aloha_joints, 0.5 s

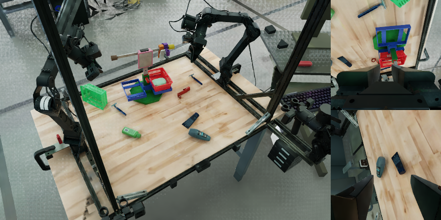R joints -36 67 68 -75 -48 4, 23 -216 260, -48 60 -64, 62 -28 -73, 42. L joints 50 76 89 -78 25 57, 160 230 293, 1 -59 -81, 97 -18 14, 19. Camera -791 462 1036, 57 -36 -74, -53 -85 0
[0.868, 1.325, 1.546, -1.363, 0.442, 0.989, 0.24, -0.632, 1.162, 1.188, -1.308, -0.833, 0.068, 0.53]

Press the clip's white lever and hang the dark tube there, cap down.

[0.867, 1.325, 1.545, -1.362, 0.442, 0.989, 0.25, -0.267, 1.366, 1.333, -1.335, -0.524, 0.105, 0.59]
